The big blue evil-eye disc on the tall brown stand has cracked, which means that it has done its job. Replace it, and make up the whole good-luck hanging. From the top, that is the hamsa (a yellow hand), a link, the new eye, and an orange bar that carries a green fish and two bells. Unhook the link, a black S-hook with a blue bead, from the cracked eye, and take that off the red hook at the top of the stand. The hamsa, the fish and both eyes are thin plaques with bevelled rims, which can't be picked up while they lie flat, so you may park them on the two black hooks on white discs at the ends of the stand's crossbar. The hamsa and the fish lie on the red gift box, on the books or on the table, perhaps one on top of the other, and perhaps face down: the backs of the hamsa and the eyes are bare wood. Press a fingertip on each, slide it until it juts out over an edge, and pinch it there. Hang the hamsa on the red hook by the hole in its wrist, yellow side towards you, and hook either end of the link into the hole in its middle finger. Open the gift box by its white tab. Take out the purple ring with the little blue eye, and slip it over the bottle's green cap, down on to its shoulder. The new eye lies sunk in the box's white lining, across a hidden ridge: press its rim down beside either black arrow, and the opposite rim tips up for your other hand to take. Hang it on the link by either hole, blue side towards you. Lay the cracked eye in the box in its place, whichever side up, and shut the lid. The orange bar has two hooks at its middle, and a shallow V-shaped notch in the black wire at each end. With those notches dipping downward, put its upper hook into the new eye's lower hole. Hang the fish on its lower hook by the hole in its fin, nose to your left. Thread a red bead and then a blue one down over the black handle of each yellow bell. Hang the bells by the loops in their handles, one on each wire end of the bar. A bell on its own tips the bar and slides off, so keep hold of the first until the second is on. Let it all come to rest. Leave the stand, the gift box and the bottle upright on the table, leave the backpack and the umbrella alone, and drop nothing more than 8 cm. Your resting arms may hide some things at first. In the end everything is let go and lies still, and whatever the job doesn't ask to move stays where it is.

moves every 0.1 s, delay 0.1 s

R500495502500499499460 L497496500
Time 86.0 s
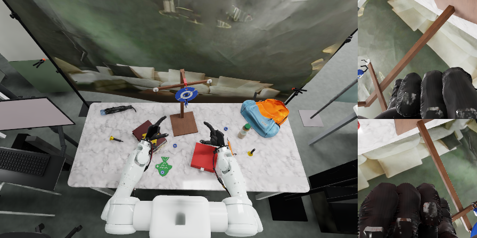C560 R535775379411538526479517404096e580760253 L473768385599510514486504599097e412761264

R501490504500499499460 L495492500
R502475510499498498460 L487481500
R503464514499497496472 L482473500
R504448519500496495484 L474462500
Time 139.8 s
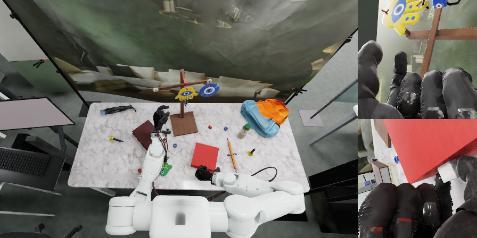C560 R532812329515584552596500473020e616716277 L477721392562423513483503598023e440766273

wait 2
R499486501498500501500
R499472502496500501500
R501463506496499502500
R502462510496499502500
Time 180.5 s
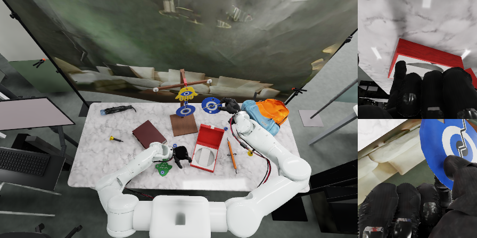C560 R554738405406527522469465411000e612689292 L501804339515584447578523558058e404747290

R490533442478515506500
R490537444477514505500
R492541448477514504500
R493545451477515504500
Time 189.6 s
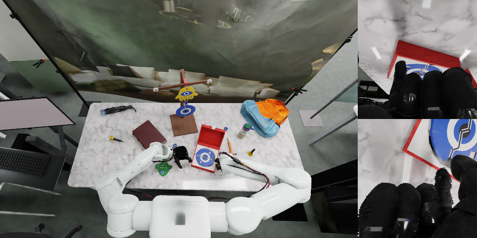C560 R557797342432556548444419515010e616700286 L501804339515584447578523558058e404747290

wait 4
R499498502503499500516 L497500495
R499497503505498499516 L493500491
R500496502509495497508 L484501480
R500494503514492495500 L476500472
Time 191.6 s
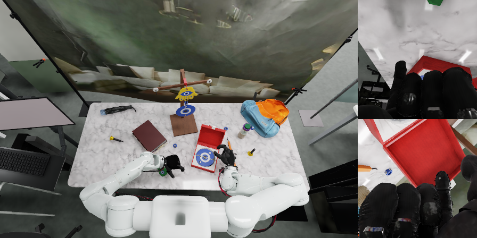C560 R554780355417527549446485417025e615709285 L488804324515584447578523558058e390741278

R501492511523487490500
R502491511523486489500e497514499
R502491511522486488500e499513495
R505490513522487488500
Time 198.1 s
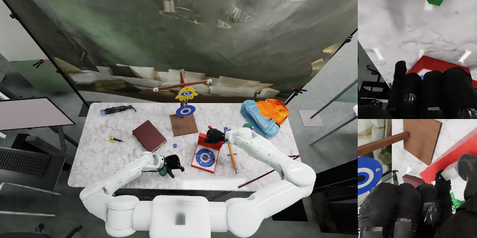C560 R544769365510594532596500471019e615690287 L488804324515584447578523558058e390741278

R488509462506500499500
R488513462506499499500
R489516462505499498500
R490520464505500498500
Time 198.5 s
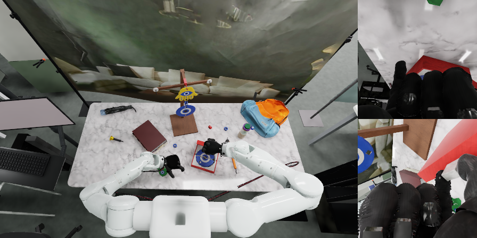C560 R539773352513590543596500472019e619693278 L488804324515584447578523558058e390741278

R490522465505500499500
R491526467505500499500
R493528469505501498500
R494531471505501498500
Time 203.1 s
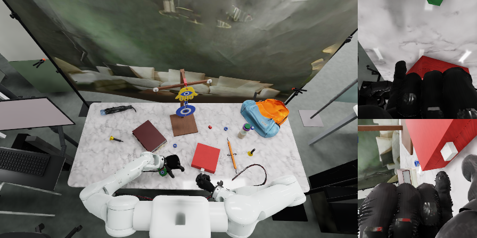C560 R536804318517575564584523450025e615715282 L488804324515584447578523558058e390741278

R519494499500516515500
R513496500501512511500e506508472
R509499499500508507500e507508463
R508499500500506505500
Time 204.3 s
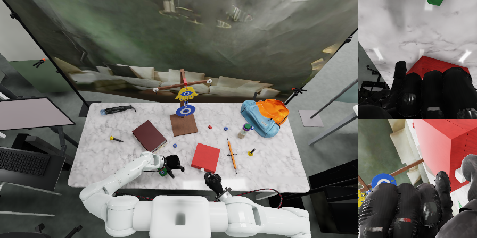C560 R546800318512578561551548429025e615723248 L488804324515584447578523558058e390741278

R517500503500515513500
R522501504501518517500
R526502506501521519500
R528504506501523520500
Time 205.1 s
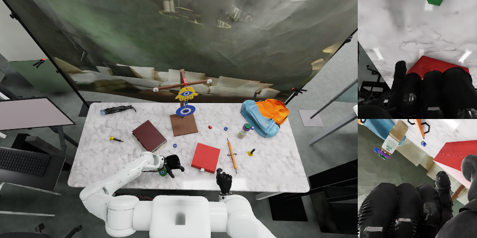C560 R564802323501580560477558422025e593738220 L488804324515584447578523558058e390741278

R526507509502522521500e454520479
R525507510502522521500e451520482
R528507509501523521500
R527506510502523521500
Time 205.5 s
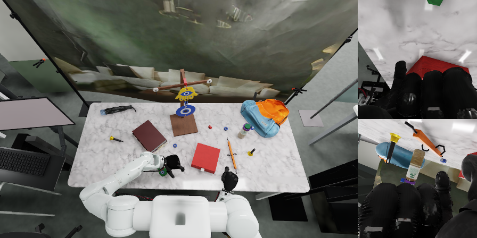C560 R574806326495579562438546437025e577745214 L488804324515584447578523558058e390741278

R525504511502522521500
R524504511502522521500
R524503512503522521500e461516506
R522503511503520519500e462515508
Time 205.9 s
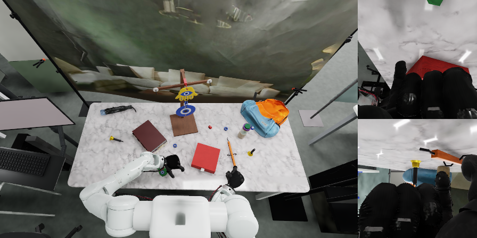C560 R583809329492575565411524461025e565751215 L488804324515584447578523558058e390741278

R522503509502518518500
R518501508502514514500
R514500507502512511500
R509500505501508507500e481507508
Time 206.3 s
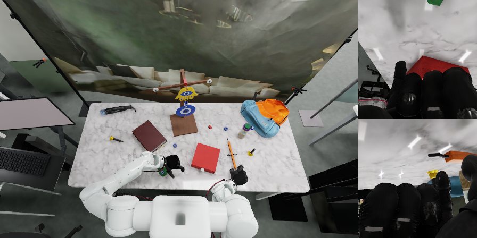C560 R590811332490572569402504482025e556755218 L488804324515584447578523558058e390741278

R506499504501505504500e482505506
R504499502501503502500
R502499501
hold
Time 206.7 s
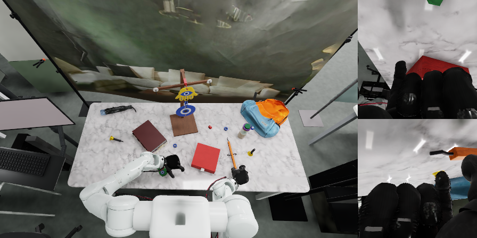C560 R592811333491571570401501486025e551757221 L488804324515584447578523558058e390741278

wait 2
R500505507
R499509511
R499509511
R499508509
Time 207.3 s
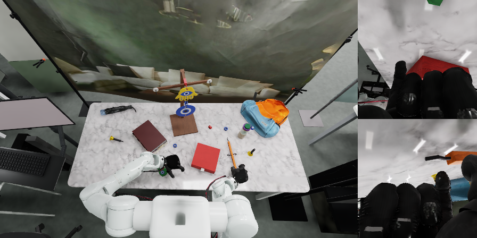C560 R592813336491571570401501486025e550758223 L488804324515584447578523558058e390741278

R499507508e490504509
R499506507e489504508
R500504503
R500503503
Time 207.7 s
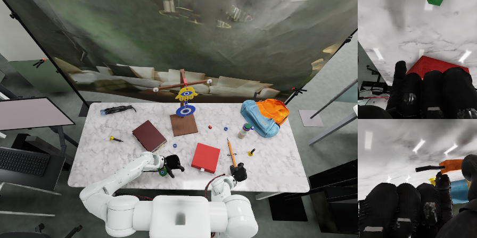C560 R591815338491571570401501486025e548760226 L488804324515584447578523558058e390741278

R499504505
R499505506
R499504505
R500503502e492501503
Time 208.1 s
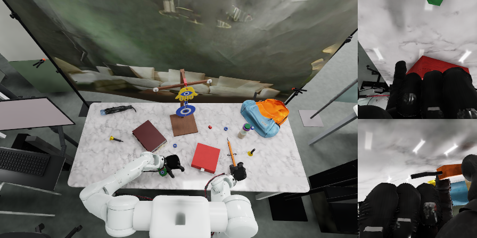C560 R591817340491571570401501486025e548760228 L488804324515584447578523558058e390741278

Re492500501
hold
hold
hold
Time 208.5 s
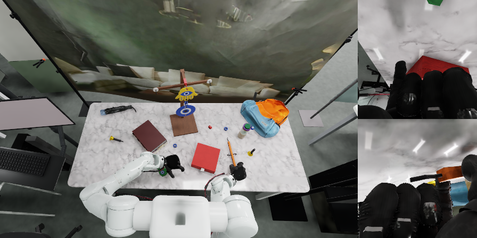C560 R591817340491571570401501486025e546761229 L488804324515584447578523558058e390741278

R499500500500500500473
R500500500500500500473
R500500500500500500495
R500500500500500500495
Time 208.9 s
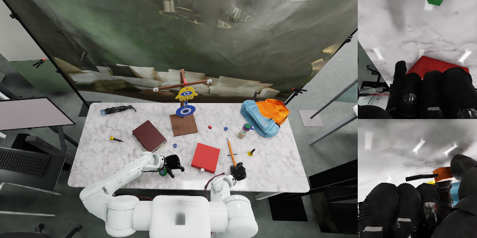C560 R591817340491571570401501486009e546761229 L488804324515584447578523558058e390741278

R500500500500500500495
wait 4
R500494500 L500494500499499500465
R500489500 L500488500498498501465
R498478501501499500495 L500473502497495503486
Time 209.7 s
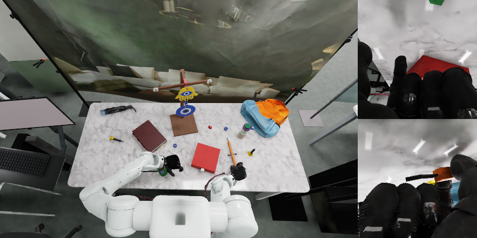C560 R591815340491571570401501487009e547760228 L488802324515583446577524559022e390740279

R497471501 L501460502496493505500
R488468503504494498495 L501444503495491507500
R479468505506490498495e495492484 L501434503494489507500
R466467506509485497495e496490482 L500430511495488508500
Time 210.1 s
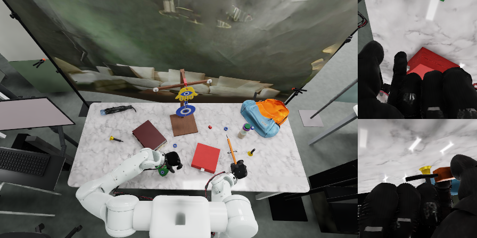C560 R587804342487568572402503479009e548758223 L488783324516578439565538566022e388736282

R458464508511483498495 L499432518494487509500
R453463509512481497495 L497437533494486508500
R452460510513480496495 L496443544494486508500
R450463510513479496495 L493451555494486508500
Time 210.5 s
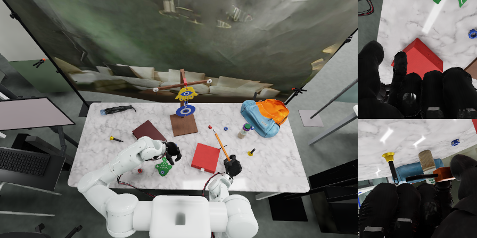C560 R569788346470556577411513456009e550755218 L486759334518573434545554571022e392731295

R449465511513479496495 L493456559494487507500
R446471512513479496495 L492459561494487508500
R443474513513479497495 L492460560493487508500
R441481514513480497495 L492463556493487507500
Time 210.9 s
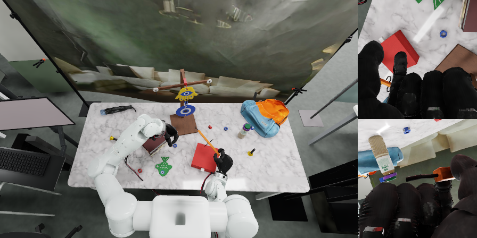C560 R548776351450544575428528436009e556755219 L483744357521568430525566571022e402722311

R441486514513480496495 L492466554493487507500e523452533
R446491513511482497495e514513527 L494477543494489507500e518454525
R452493512510484497495 L493486537495490508500
R461494510508487498495 L496499524495491506500
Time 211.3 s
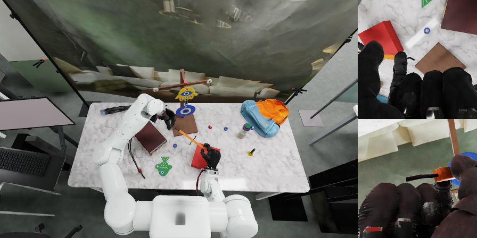C560 R527771357434535567448543426009e560759227 L480734374527564428507574567022e411709322

R469495508506490498495 L498507517495492505500
R480497505504494498495 L498520509495493505500e505488504
R487498503503496499495 L500529505495493505500e502491502
R494499501 L496534503495493506500
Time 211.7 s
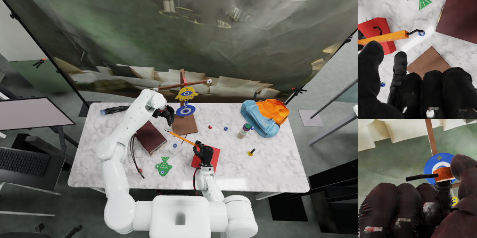C560 R518770359429532562456548424009e561762233 L480739379530561427497577563022e415705324

R498499500 L498534501495493505500
L500525499497495503500
L501517498498498502500e500496501
L500507500e500493501
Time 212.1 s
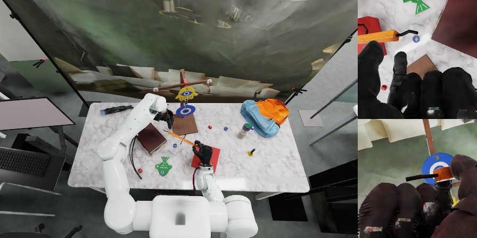C560 R517770360428532562456548424009e561762234 L480751379533558426488580558022e416706324

L497503501
hold
hold
hold
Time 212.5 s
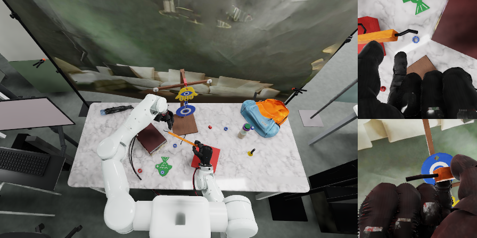C560 R517770359428532562457549424009e561762234 L480751379533559426487580558022e416705324

hold
L503506496498501500500
L505510492497502499500
L506511491497503498500
L505509492498502499500
L504507493e496496499
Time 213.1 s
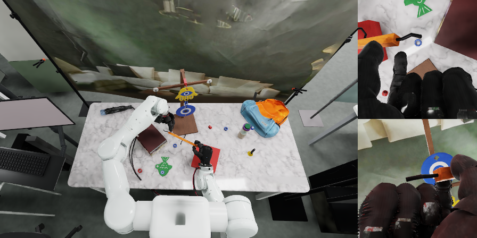C560 R517770359428532562457549424009e561762234 L481755376531556424490582556022e416706324

L504506493e495493499
L500503496
L501502496
L503503495
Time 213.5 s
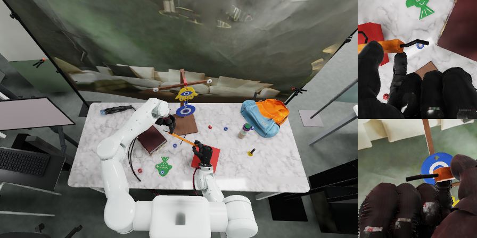C560 R517770359428532562457549424009e561762234 L482756374531556423490582556022e414705324

L503504494
L502504495
L501502497e498495500
Le499494500
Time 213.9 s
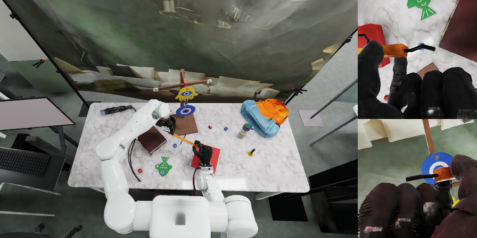C560 R517770359428532562457549424009e561762234 L483758372532555423490583555022e414705324

hold
hold
L501500500500501499477
L501500500500501499477
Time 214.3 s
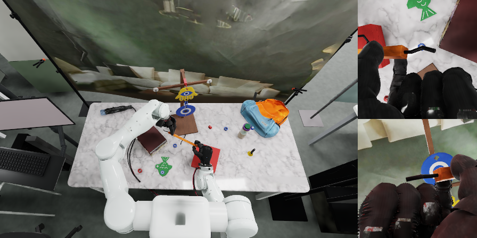C560 R517770359428532562457549424009e561762234 L483758372531556423490582556010e413704324

L500500500500500500494
L500500500500500500494
L500500500500500500494
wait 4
R500501500500500500521
R500501500500500500521
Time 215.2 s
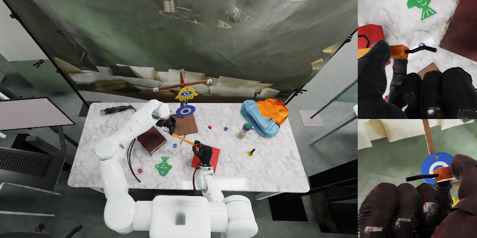C560 R517770359428532562457549424010e561762234 L483758373531556423490582556010e413704324

R500500500500500500512
hold
hold
hold
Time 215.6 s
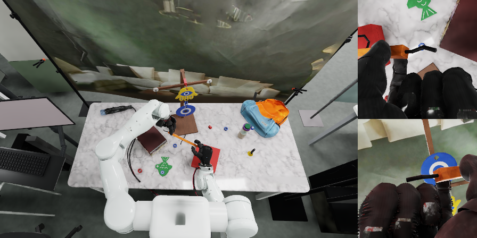C560 R517770359428532562457549424023e562761233 L483758372531556423490582556010e413704324

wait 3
R504499497
R508497493
R515494486 L500501502502499499494
R520492480 L501502505505498498494
R516495472 L501504510511496496494
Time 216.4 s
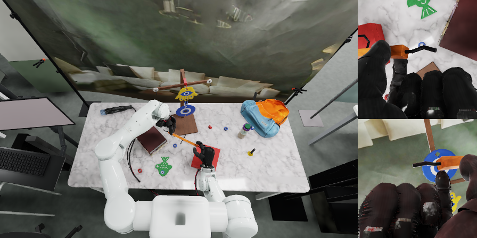C560 R522767355428532562457549424023e564759228 L483758374533558425491581558010e411705322

R510497466 L502505513517495494494
R503500466 L502508517522493492494
R501501469 L503510519525492491494
R500501478 L503511519526492491494
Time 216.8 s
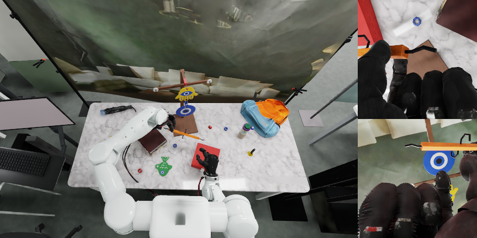C560 R524766342428531562457549425023e568753219 L484761382546573450491560580010e403710317

R500501485 L503512518526492491494
R500501493e506496497 L504513517526492490494
R500501497e505498500 L503514517526492490494
L503514514522493492494
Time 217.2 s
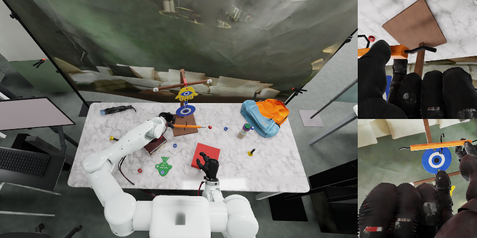C560 R524767338428532561457549424023e569750216 L485764392561578488487525596010e397720308

L503514512519493493494
L503511510515495494494
L503510508511496495494
L501506506507497497494
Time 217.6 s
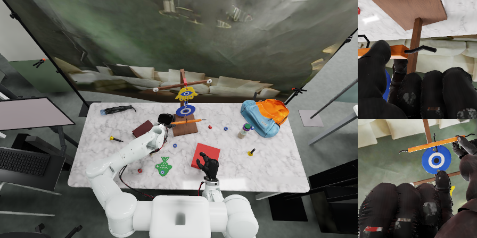C560 R524767338428532562457549424023e569750216 L486768397568573511480504598010e397729303

L501504504505498498494
L501501502
hold
hold
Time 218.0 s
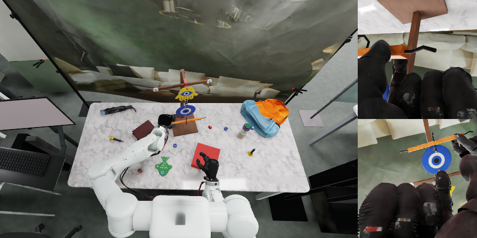C560 R524767338428532562457549424023e569750216 L486769398569571515479500598010e398731303

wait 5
L499501507498501500494
L497501512497501500494
L496499511
L497499510
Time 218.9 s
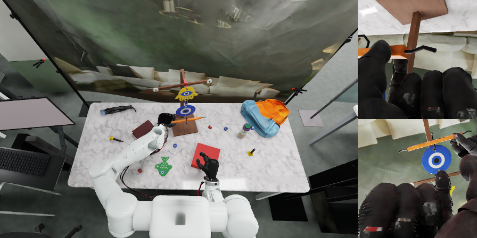C560 R524767338428532562457549424023e569750216 L486769401569571513479502598010e399731304

L499501509
L498501507
L499501506
L499502506
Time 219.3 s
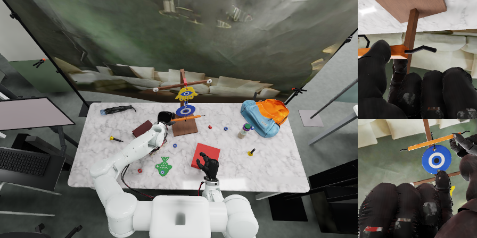C560 R524767338428532562457549424023e569750216 L485769404569571513479502598010e400731305

L499501506
L499503504
L499505503
L499504502
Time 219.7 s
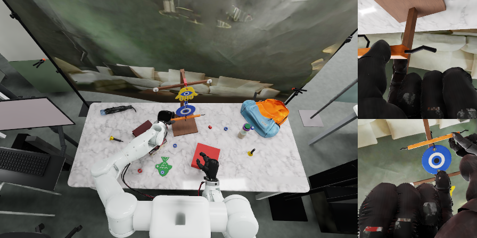C560 R524767338428532562457549424023e569750216 L485770405569571513479502598010e401731305

L500503500
hold
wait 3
L500501500500500499534
L500501500500500499534
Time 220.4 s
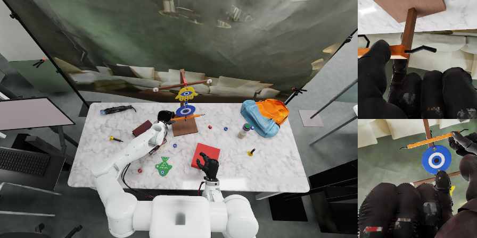C560 R524767338428532562457549424023e569750216 L485771406569571513479502598014e401732305

L500501500500500500522
hold
hold
hold
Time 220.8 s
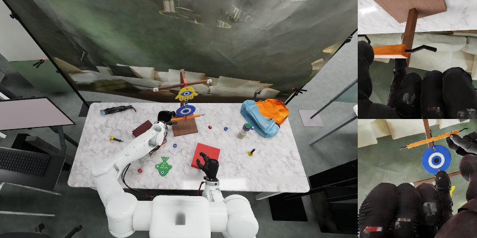C560 R524767338428532562457549424023e569750216 L485771405569571513479502598036e401731305

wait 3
L495495499
L491491498
L485484496499500499500
L482481494499499498500
L485482488499497495500
